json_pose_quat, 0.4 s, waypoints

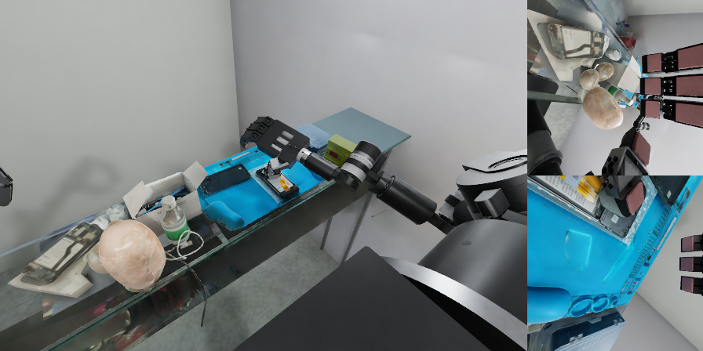R 668 -451 40, 48 68 -55, 85 -52 10, 100, tips -30 88 164, 22 194 214, 19 219 189, 19 239 159. L 588 174 282, -59 -78 19, -74 62 26, 40, tips -21 -99 156, -32 -139 155, -37 -159 131, -36 -177 103. Base. Head -36 41. Camera 96 -37 595, 61 -43 -66, -58 -82 0
{"right": {"position": [0.668, -0.451, 0.040], "rotation": [0.193, -0.756, -0.451, -0.433], "gripper": 0.100, "thumb": [-0.030, 0.088, 0.164], "index": [0.022, 0.194, 0.214], "middle": [0.019, 0.219, 0.189], "ring": [0.019, 0.239, 0.159]}, "left": {"position": [0.588, 0.174, 0.282], "rotation": [0.730, 0.357, -0.528, 0.247], "gripper": 0.040, "thumb": [-0.021, -0.099, 0.156], "index": [-0.032, -0.139, 0.155], "middle": [-0.037, -0.159, 0.131], "ring": [-0.036, -0.177, 0.103]}, "base": [0.000, 0.000, 0.000], "head": [-0.631, 0.722]}

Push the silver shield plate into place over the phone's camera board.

{"right": {"position": [0.670, -0.450, 0.040], "thumb": [-0.031, 0.088, 0.164]}, "left": {"gripper": 0.039, "thumb": [-0.020, -0.099, 0.156], "middle": [-0.037, -0.160, 0.131]}, "head": [-0.632, 0.722]}
